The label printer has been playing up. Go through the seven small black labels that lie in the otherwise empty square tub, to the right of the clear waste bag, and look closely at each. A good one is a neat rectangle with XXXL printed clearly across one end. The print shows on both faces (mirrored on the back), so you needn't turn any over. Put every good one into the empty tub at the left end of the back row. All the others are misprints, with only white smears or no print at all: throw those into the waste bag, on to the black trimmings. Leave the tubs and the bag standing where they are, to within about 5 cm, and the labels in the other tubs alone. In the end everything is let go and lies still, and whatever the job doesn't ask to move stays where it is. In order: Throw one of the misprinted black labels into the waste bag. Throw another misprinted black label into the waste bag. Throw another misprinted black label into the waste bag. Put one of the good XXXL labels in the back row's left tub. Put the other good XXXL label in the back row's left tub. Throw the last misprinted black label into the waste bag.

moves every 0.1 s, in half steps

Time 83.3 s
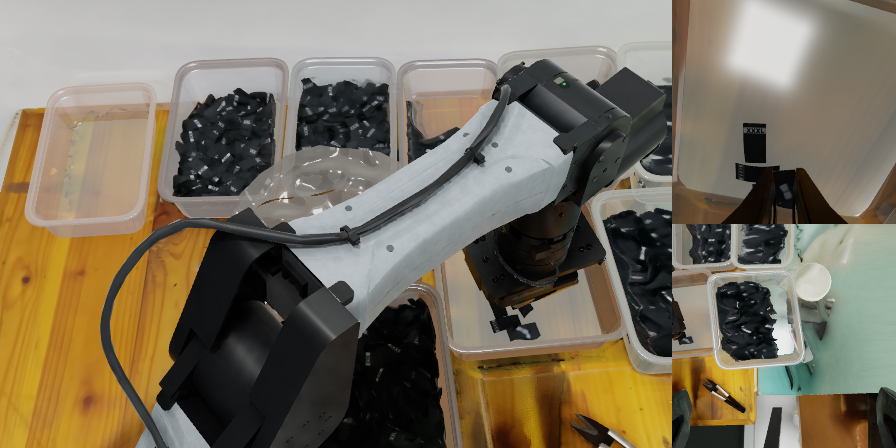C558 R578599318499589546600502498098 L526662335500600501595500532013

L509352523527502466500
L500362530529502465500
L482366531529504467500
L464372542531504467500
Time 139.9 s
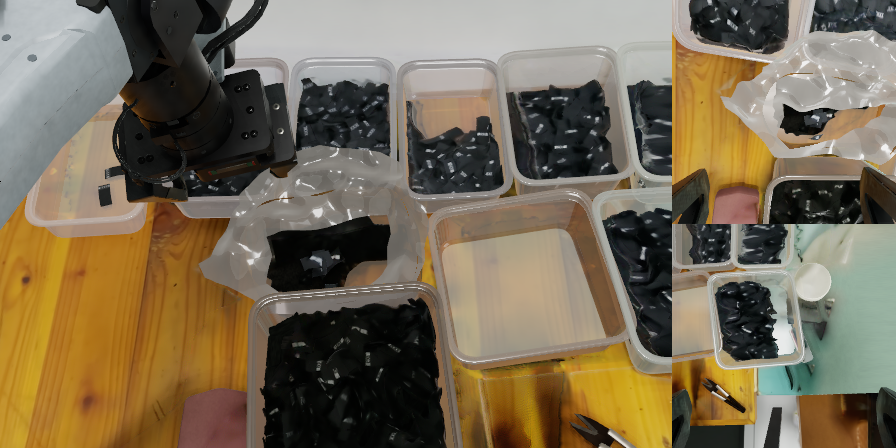C558 R578599318499589546600502498098 L466628346507598519598490515080

L484482474496504503518
L495490479496504503509
L497490480
L497490482
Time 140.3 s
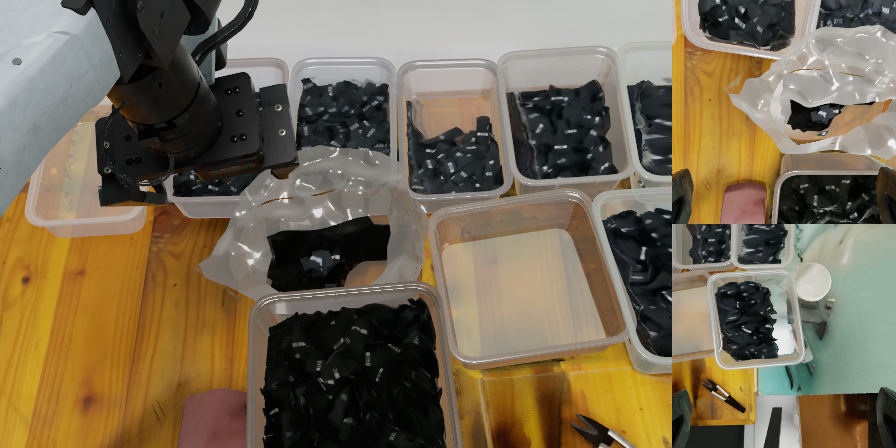C558 R578599318499589546600502498098 L464627345506598518599492513097

L497490482
L498488484
L498490488
L501492492
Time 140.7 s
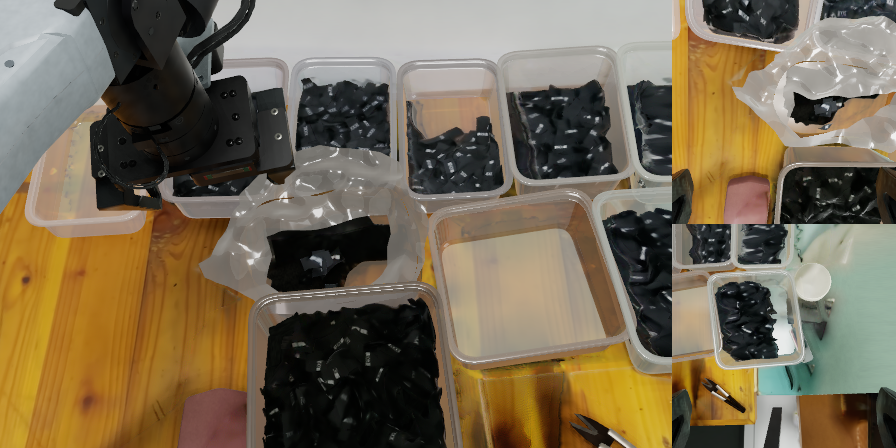C558 R578599318499589546600502498098 L464626343506598517599492513097

L502496498
hold
hold
hold
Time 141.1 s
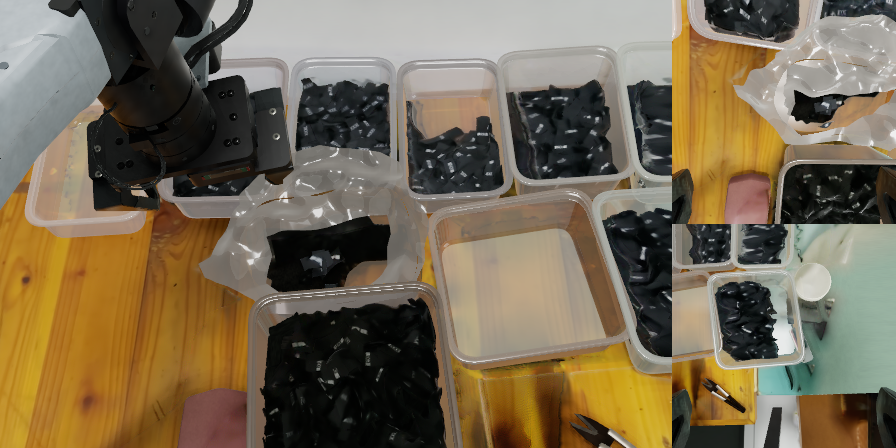C558 R578599318499589546600502498098 L464626343506598517599492513097

hold
hold
hold
hold
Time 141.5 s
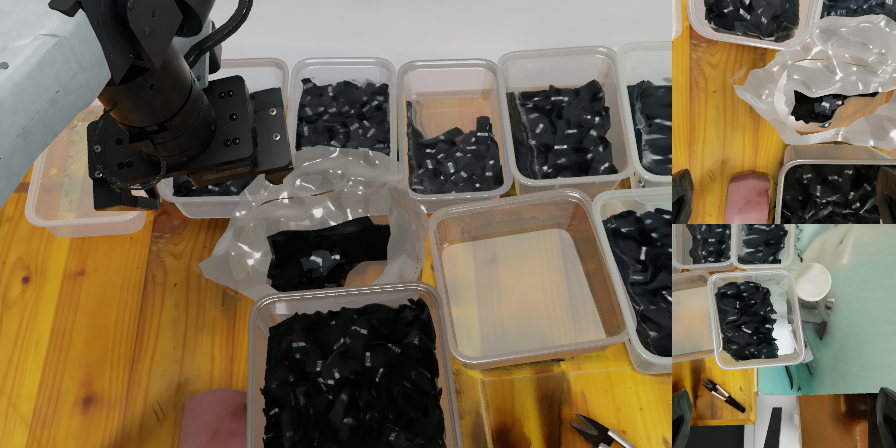C558 R578599318499589546600502498098 L464626343506598517599492513097

hold
hold
hold
hold
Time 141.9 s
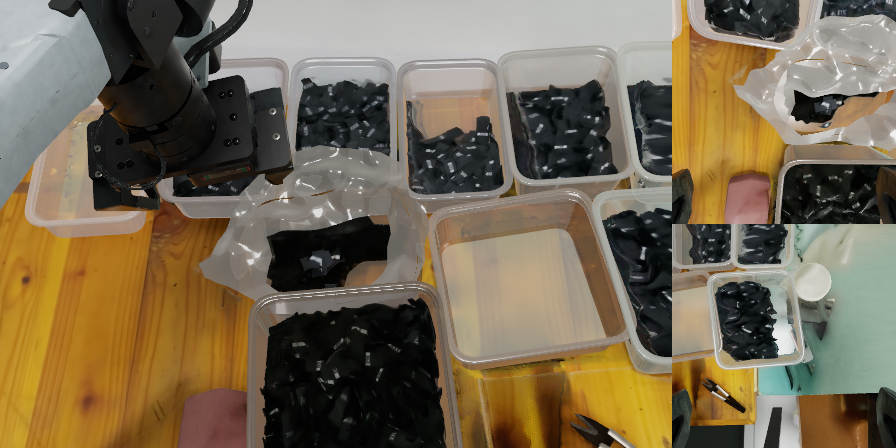C558 R578599318499589546600502498098 L464626343506598517599492513097

hold
hold
hold
hold
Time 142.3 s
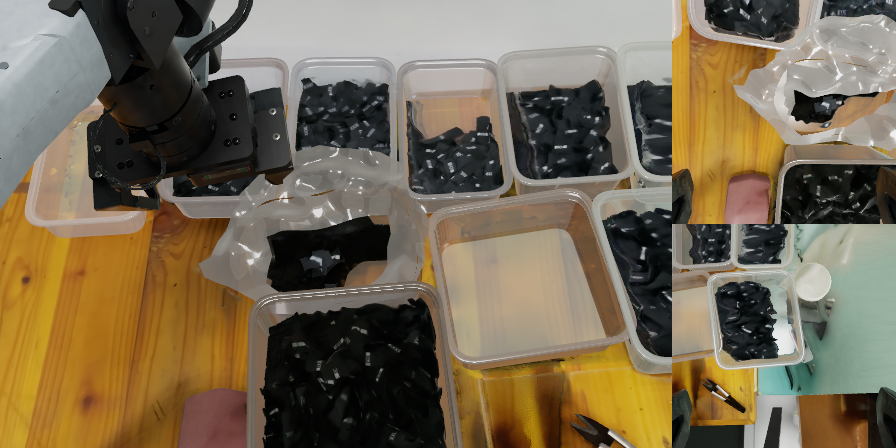C558 R578599318499589546600502498098 L464626343506598517599492513097

done
